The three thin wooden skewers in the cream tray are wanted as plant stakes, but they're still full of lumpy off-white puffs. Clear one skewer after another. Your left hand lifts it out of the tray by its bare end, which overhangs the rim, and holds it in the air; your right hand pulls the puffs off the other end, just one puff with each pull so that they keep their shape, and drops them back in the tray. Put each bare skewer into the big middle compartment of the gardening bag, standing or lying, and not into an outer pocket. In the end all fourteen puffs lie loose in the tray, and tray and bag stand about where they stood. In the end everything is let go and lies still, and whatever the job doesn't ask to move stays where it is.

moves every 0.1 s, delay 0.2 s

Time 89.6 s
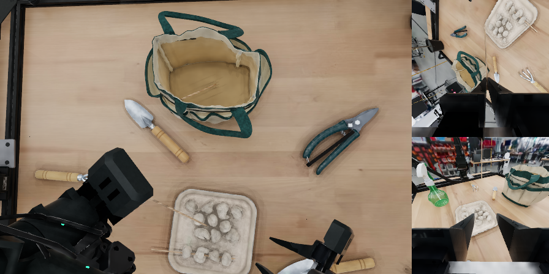C582 R512653224421540545549500587040 L466625249538585537429553453002

L505497513502500501500
L509493526503501503500
L512489539505501504500
L511486551506501505500
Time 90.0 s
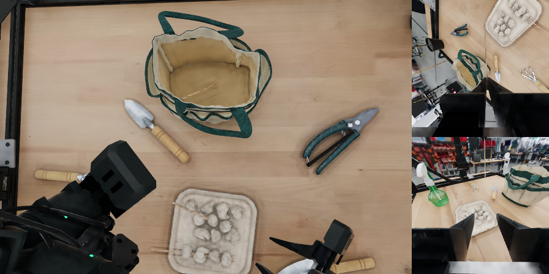C582 R512653224421540545549500587040 L467624252537585539429552453002

L509485560507502506500
L505484566507502507500
L500484568507502507500
L495484568507502507500
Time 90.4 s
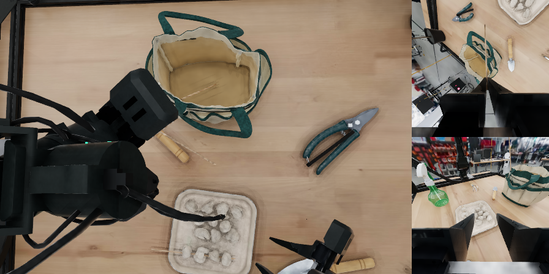C582 R512653224421540545549500587040 L471619273532584544424550459002

L490487563507502507500
L488488553506502506500
L488492541504501505500
L492494524502501503500
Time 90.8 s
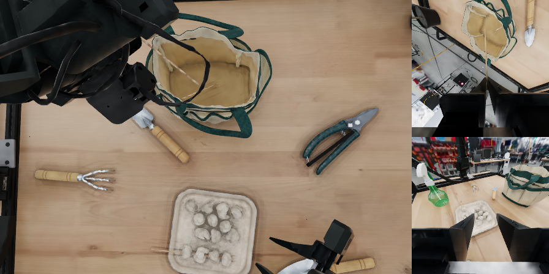C582 R512653224421540545549500587040 L468613302524582551418545466002

L497497509
L500499501
hold
hold
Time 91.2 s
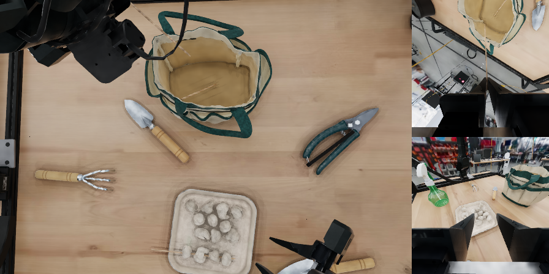C582 R512653224421540545549500587040 L466611308523582552417544467002

hold
L505507499500499503500
L517525496502498509500
L531546490506498516500
L539560483510499520500
L539563477513500521500
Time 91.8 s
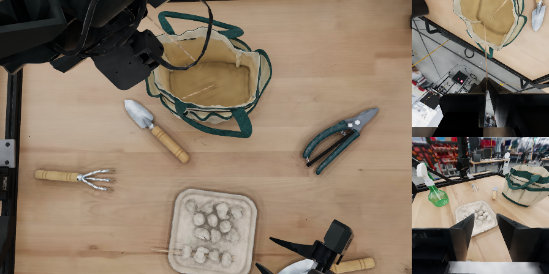C582 R512653224421540545549500587040 L473621306512583555412535467002

L533553476513501517500
L520533482510502511500
L508513492505501504500
hold
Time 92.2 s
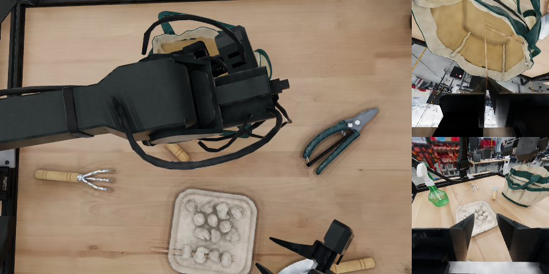C582 R512653224421540545549500587040 L485642297494573568405518473002

hold
hold
hold
L500499500500500500526
L500499500500500500526
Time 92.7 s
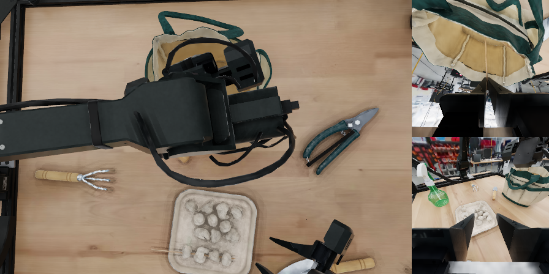C582 R512653224420540545549500587040 L485642297494572569405517473002

L500498500500500500519
L500497500
L497495496
L493494493
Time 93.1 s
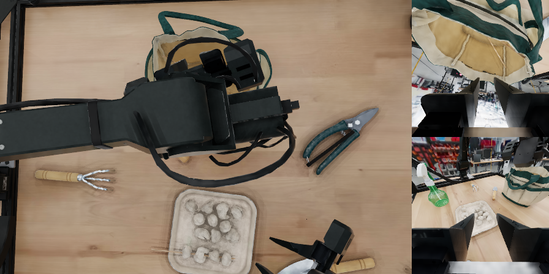C582 R512653224420540545549500587040 L485642297494572569405517473026

L490493491
L490493491
L492493492
L486489486
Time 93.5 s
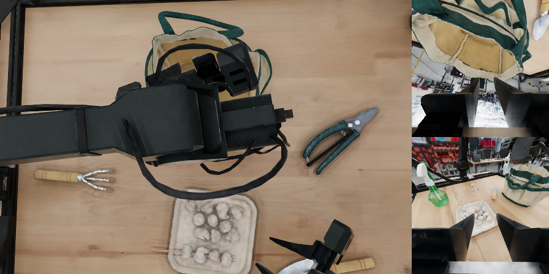C582 R512653224420540545549500587040 L483640294494572569405517473026

L480483481
L477480478
L477480478
L487488487
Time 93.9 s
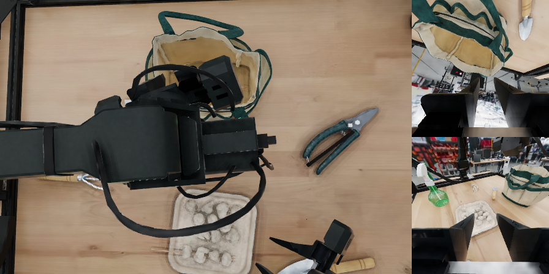C582 R512653224420540545549500587040 L477634288494572569405518473026

L496496496
hold
hold
hold
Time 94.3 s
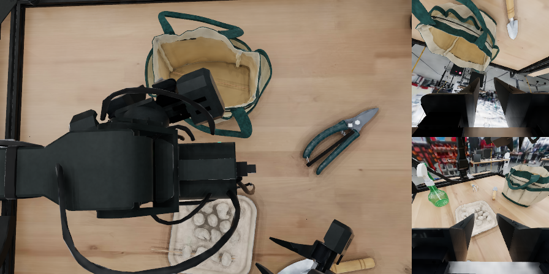C582 R512653224420540545549500587040 L472630284494572569405518473026

L500502498498500499500
L501507494496498496500
L502514489493495492500
L503521483490492489500
L503526477486489487500
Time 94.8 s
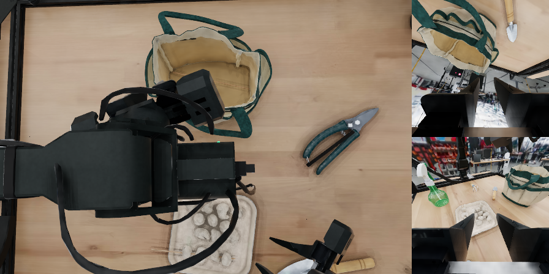C582 R512653224420540545549500587040 L473632282495574567406520471026

L503530471483486485500
L503533467480484484500
L503534462478482484500
L502535458476480485500
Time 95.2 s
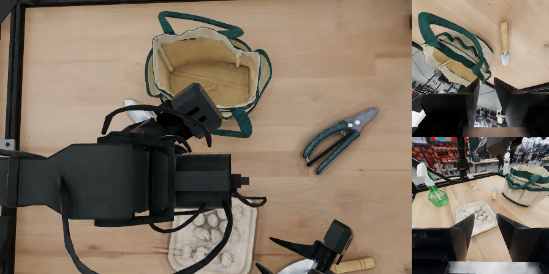C582 R512653224420540545549500587040 L473642273500586551418529451026

L500533455474479486500
L498531453473479488500
L496527452472479491500
L495523453472480494500
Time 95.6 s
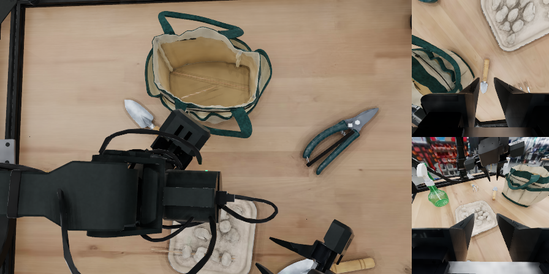C582 R512653224420540545549500587040 L474656256509597522442523422026

L493519455473480497500
L491515457474482499500
L489512461476484501500
L489509465478486502500
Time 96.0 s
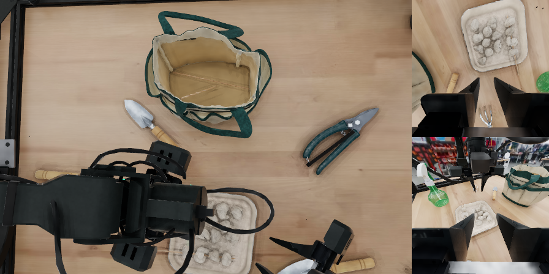C582 R512653224420540545549500587040 L471665238515598490469495405026

L489506470481488503500
L491504476485491503500
L493502483489494503500
L495500491493497502500
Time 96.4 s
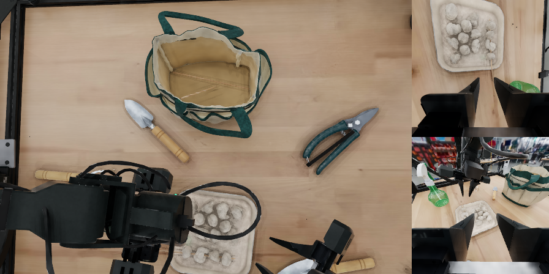C582 R512653224420540545549500587040 L467668223517592464490465407026

L498500497497499501500
hold
hold
hold
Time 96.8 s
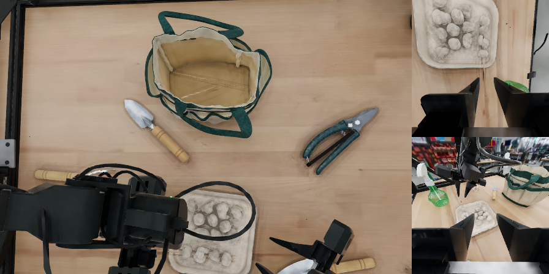C582 R512653224420540545549500587040 L465669221516590459493459409026

hold
L500503498
L500507497
L500509496
L500508497
L501506497
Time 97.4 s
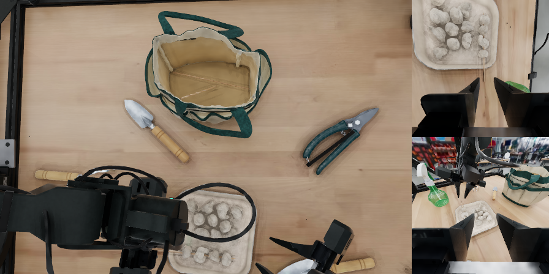C582 R512653224420540545549500587040 L466671220516590459493459409026

L500506498
L500505499
L500505499
L500504499
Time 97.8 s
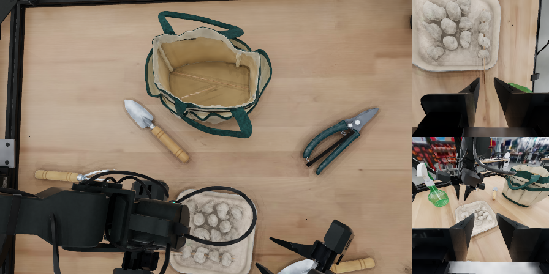C582 R512653224420540545549500587040 L466673219516590459493459409026

L500505498
L500505498
L501504498
L500504499
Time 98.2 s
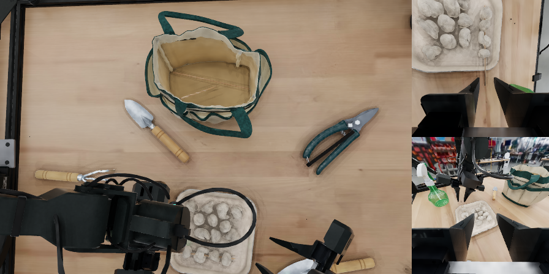C582 R512653224420540545549500587040 L466675219516590459493459409026

L500505499
L500505498
L500505498
L500504498
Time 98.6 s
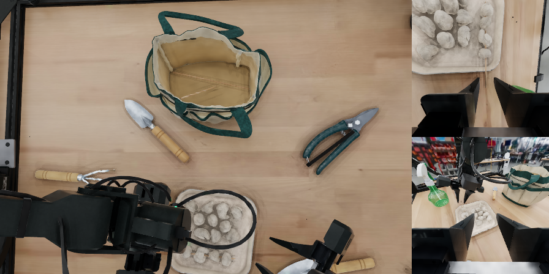C582 R512653224420540545549500587040 L466676218516590459493459409026

L500502499
hold
hold
hold
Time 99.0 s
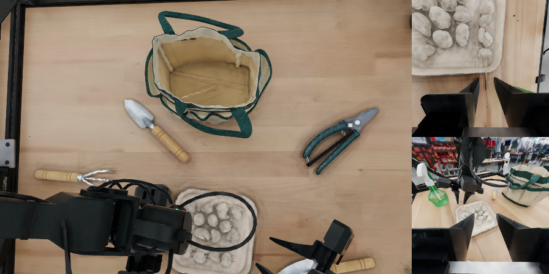C582 R512653224420540545549500587040 L466677217516590459493459409026

hold
L500501501500500500475
L499502501500500500475
L499502501500500500486
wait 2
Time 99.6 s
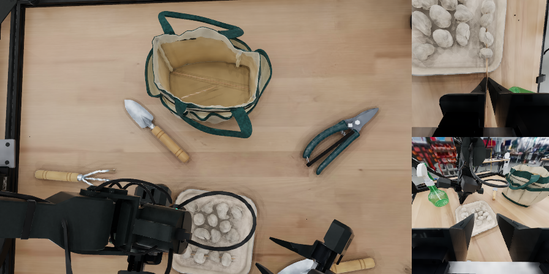C582 R512653224420540545549500587040 L466678218517590459493459409002

hold
L500494500
L500488500
L500477500
L500468500
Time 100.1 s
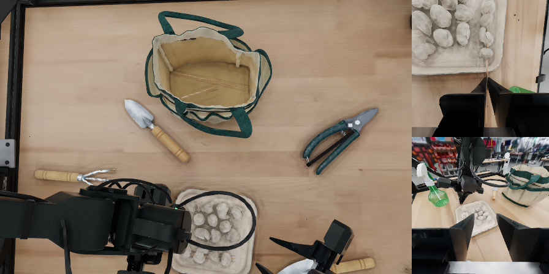C582 R512653224420540545549500587040 L466676218516590459493460409002

L496473500494498503500
L492481500489495506500
L490486501486494508500
L490486501485494508500
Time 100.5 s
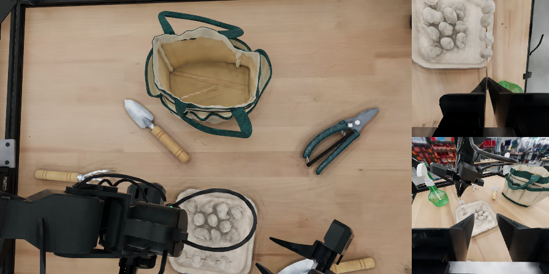C582 R512653224420540545549500587040 L465667218515588455496455411002

L490486500485494508500
L490486500485494509500
L490486500486494509500
L490486501486493508500
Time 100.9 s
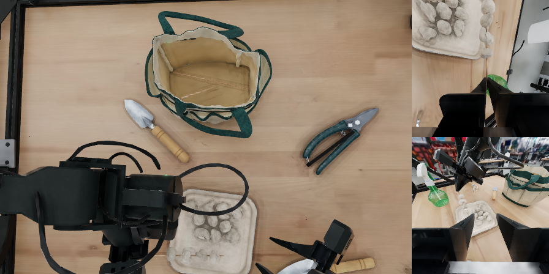C582 R512653224420540545549500587040 L461661218510579439510439422002

L490486501486493508500
L489486501485494509500
L489486501485494509500
L490486500485494508500
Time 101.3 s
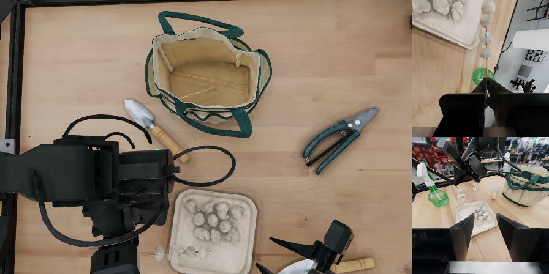C582 R512653224420540545549500587040 L457656218508567426525427437002

L491486500486493508500
L490485500486494508500
L490485501485494508500
L490486501485494508500
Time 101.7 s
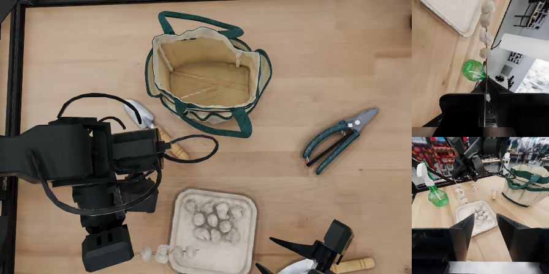C582 R512653224420540545549500587040 L453650219509550414541419458002

L490486501486493509500
L491486502486493509500
L494491501491496505500
L498497500497499501500
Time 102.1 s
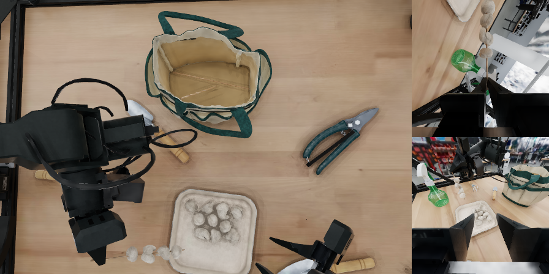C582 R512653224420540545549500587040 L450645219512535407552418476002

hold
hold
hold
hold
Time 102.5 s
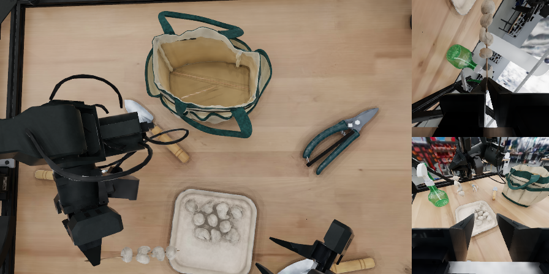C582 R512653224420540545549500587040 L449643219513530406555418482002

R497501499500499499500
R489506497499496498500
R479512496497493497500
R469518495497489496500
R462520494498485497500
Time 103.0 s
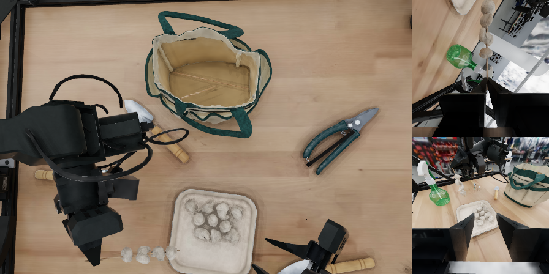C582 R509654223420542542546500589040 L449643219513530406555418481002

R459519495498483498500
R459517497499481500500
R460514499501481503500
R465511501502482505500
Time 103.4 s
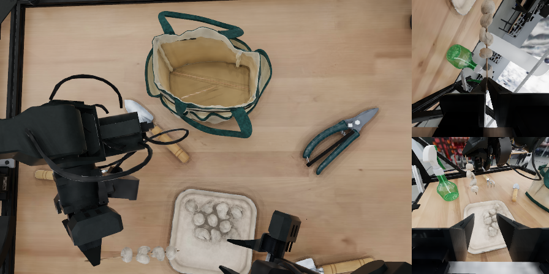C582 R494662221415547523527502596040 L449643219513530406555418481002

R471508502503484505500
R479506502503488504500
R487503503502493503500
R495501501501497501500
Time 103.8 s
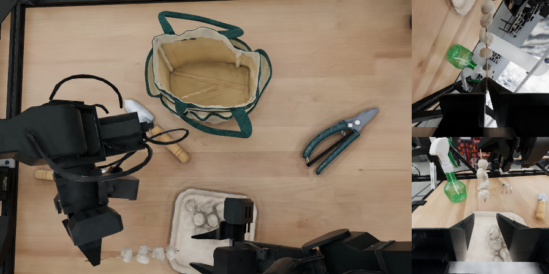C582 R481667221409542504504500600040 L449643219513530406555418481002

hold
hold
hold
hold
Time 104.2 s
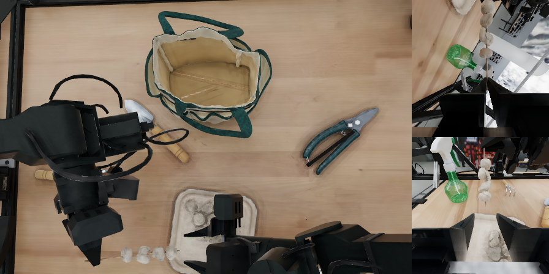C582 R479668222409541500499499600040 L449643219513530406555418481002

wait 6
R489492499
R478482499
R481484500
R489493501
R496499501
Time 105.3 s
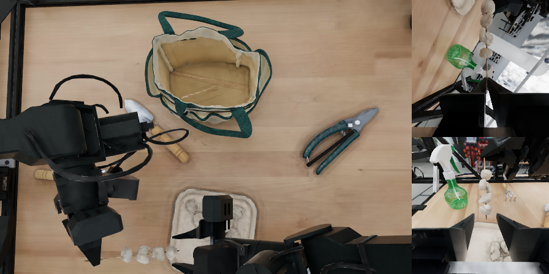C582 R474663222408540500500499600040 L449643219513530406555418481002

hold
hold
hold
R501501499500499500494
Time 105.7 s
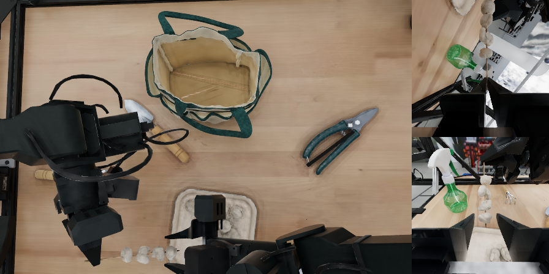C582 R472662222409540500500499600040 L449643219513530406555418481002

R501500498500499500494
R501501499500500500488
R500500500500500500488
R500500500500500500488
R500500500500500500488
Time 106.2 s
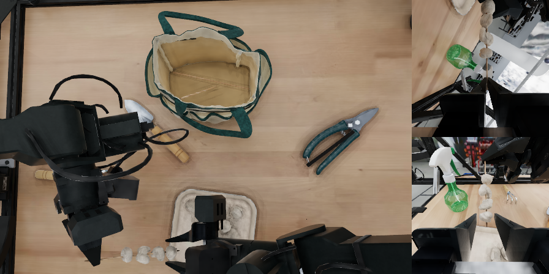C582 R472663221409541499499499600029 L449643219513530406555418481002

R501501500500500500488
R502502500500500500490
R507505500500500500492
R511507500500500500495
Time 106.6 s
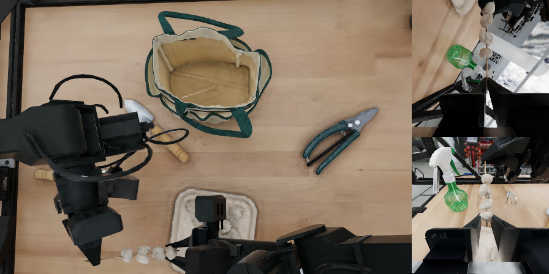C582 R473663221409541499499499600015 L449643219513530406555418482002

R513508500500500500495
R512508500500500500504
R511509500
R509506498
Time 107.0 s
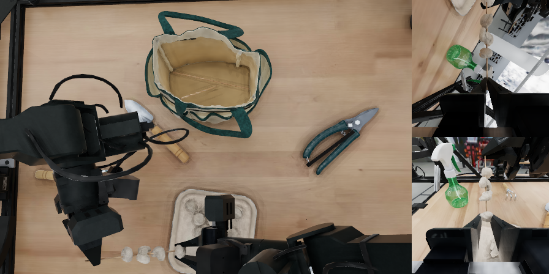C582 R477665221409540499499499600014 L449643219513530406554418481002

R507505496
R506505495
R506504495
R506504497
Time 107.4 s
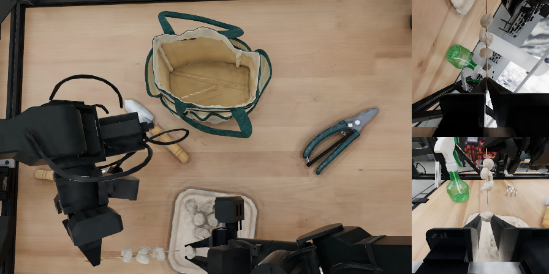C582 R480668220409541499499499600014 L449643219513530406554418481002

R505504497
R504503497
R503502498
R504504498
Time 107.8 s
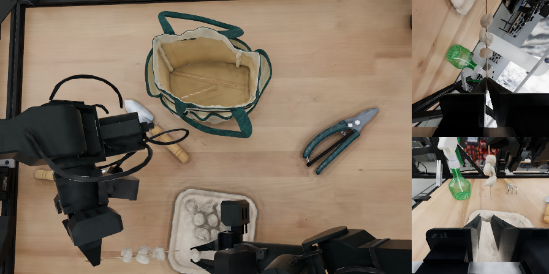C582 R482669219409540499499499600014 L449643219513530406554418481002

R504504497
R504504498
R503503498
R503503498
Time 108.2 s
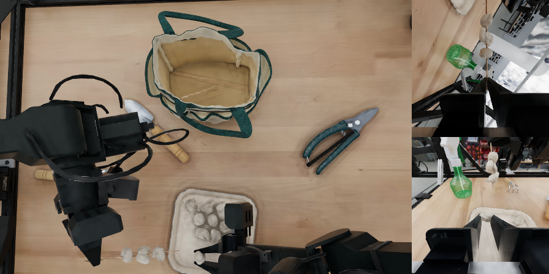C582 R484670218408540499499499600014 L449643219513530406554418481002

R503502498
R504502498
R504503498
R503503497
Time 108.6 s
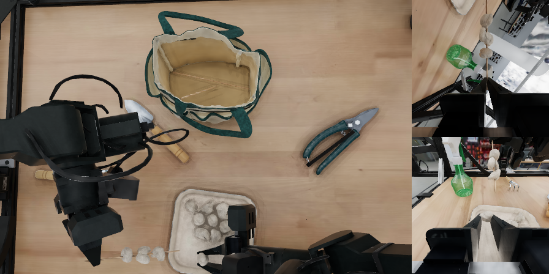C582 R485671217409540499499499600014 L449643219513530406554418481002

R503503498
R502501499
hold
hold
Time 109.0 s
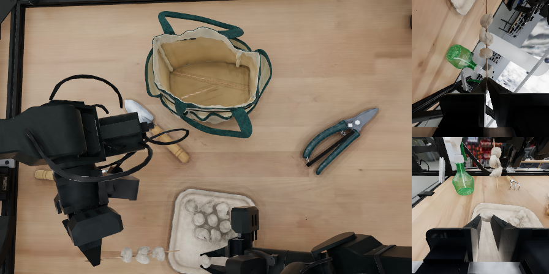C582 R486672216408540499499499600014 L449643219513530406554418481002

hold
R499499500499500500527
R500498500499501500527
R491490504499501500519
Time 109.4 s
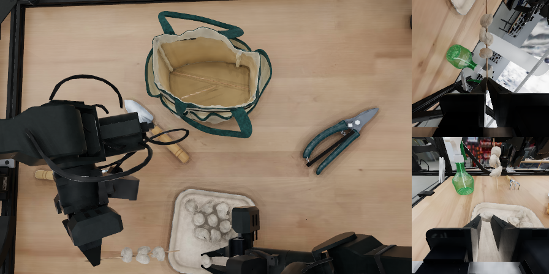C582 R486672216408540499499499600018 L449643219513530406554418481002

R482485509
R476481511
R477483511
R471480509
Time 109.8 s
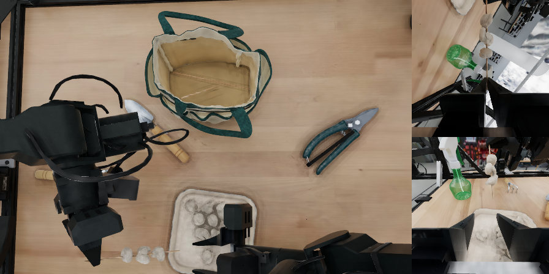C582 R482668219409540500501500600040 L449643219513530406554418481002

R465476507
R474482504
R487491501
R496499499
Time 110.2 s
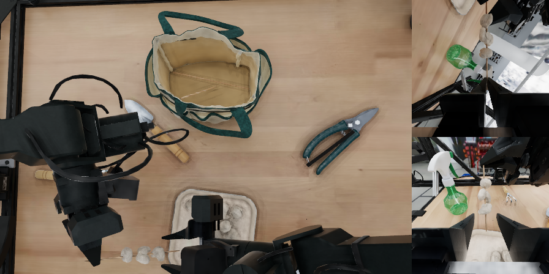C582 R470660222408540500500500600040 L449643219513530406554418481002

hold
hold
hold
hold
